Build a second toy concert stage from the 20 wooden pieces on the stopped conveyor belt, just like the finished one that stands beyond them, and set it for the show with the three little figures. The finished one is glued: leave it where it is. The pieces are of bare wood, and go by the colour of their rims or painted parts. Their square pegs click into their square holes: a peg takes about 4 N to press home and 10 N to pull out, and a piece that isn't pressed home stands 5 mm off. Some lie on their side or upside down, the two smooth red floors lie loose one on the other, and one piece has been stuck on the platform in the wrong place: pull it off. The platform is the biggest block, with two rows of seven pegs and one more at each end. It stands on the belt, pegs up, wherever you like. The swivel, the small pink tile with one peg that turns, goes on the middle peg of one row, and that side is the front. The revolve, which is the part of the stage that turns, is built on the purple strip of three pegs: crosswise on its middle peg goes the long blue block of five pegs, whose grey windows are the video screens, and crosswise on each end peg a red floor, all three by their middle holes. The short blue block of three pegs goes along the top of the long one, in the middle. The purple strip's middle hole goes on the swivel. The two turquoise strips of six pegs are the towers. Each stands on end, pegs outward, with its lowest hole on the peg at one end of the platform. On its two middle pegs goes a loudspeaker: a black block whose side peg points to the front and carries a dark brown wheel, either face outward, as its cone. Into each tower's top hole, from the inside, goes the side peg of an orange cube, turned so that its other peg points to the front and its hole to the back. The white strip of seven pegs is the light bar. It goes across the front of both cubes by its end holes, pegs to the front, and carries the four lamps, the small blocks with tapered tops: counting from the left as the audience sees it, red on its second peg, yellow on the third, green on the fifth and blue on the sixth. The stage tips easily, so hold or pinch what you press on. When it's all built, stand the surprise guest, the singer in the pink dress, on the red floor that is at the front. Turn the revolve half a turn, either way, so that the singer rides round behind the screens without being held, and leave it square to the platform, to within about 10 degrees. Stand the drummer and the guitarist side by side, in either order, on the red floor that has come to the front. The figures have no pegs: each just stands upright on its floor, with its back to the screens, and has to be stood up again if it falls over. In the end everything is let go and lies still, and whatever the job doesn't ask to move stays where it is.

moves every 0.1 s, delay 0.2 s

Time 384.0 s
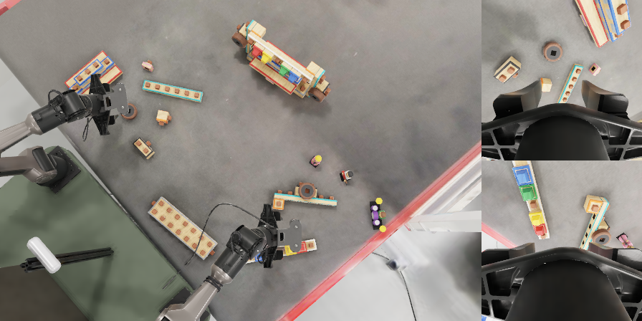C582 R524826242536593510491493599071 L408830335517595528490473596060

R491491479502491498500 L502507490500510510500
R489488474502489497500 L504510488500513511500
R495492486502492498500 L499506491500509509500
R492496487502491497500 L499506491500509509500
R488499483502490497500 L500507490501510510500
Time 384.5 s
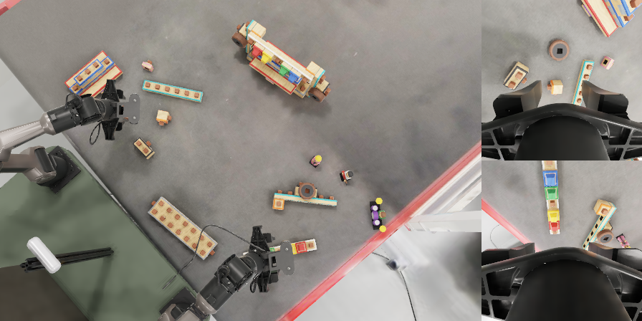C582 R520818230538591515480492598071 L413835332512596525507474596060

R484498477502488495500 L501510487501512511500
R493498489502491496500 L497506490501509509500
R491502491502490495500 L495504492500507508500
R488506490502489495500 L495503492501507508500
R486507487502489494500 L495503492501507508500
